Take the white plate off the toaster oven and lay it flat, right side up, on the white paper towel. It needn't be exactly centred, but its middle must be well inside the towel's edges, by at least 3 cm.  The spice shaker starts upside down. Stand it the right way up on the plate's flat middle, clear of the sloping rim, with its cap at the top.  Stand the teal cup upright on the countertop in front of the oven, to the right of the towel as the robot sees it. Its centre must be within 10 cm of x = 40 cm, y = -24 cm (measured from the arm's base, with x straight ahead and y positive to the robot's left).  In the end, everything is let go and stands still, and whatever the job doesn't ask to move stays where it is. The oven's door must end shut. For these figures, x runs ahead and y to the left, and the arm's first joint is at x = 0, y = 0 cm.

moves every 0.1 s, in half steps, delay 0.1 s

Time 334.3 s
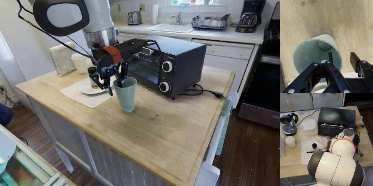C532 R471573372509599508422512438039e388434323

R507500502
R507500502
R507500502
R507500502
R507500502
R503486500
R499472499
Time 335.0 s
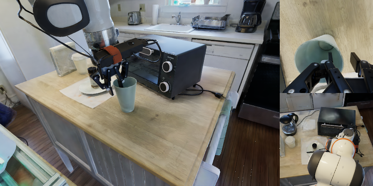C532 R472573372510599508423513438040e388434323

R493436495
R489400494
R482372489
R477354483
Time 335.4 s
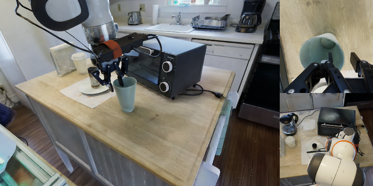C532 R472567373511599509423514437040e385434319

R477372480
R478396479
R483434478494506500500
R487464480492506500500
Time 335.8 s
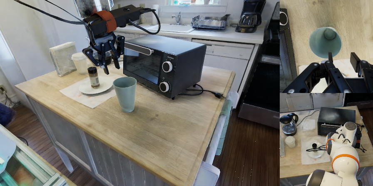C532 R470550374511599512424516437040e374435308

R491480478492506500500
R494488478492504500500
R494490478492504500500
R494490478492504500500
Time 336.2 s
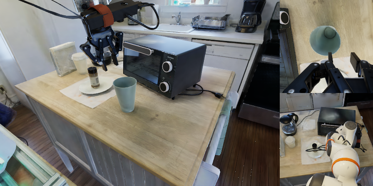C532 R470549374511599512424516438040e372435306

R494490478492504500500
R494490478492504500500
R494490478492504500500
R495488483494504500500
R496488490
R499490496
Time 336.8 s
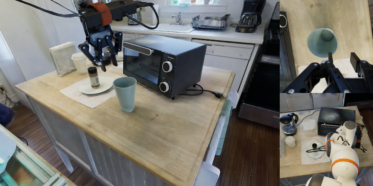C532 R469548371511599509423514438040e371435306

R499494499
hold
hold
hold
hold
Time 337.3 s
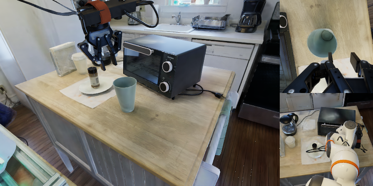C532 R469548371511599509422514438040e371435306

hold
hold
hold
hold
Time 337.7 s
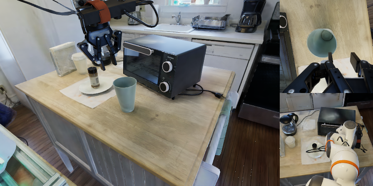C532 R469548371511599509422514439040e371435306

hold
hold
hold
hold
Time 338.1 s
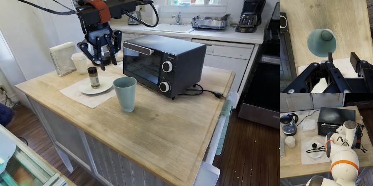C532 R469548371511599509422514439040e370435305

hold
hold
hold
hold
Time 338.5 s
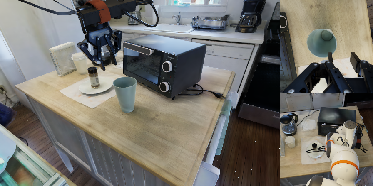C532 R469548371511599509422514439040e370435305

done
